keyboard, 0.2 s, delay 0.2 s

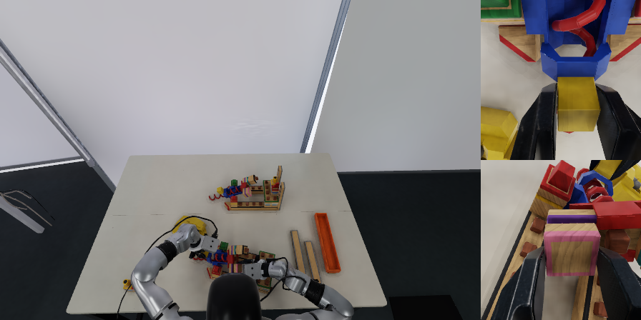R -1 908 287, -83 52 21, -3 -41 91, 31. L -139 939 352, 25 97 -6, -25 1 -97, 23. Camera 1015, 0 74 67, 100 0 0

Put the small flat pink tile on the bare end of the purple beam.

R> a1 f1 s1 x12 L> x10
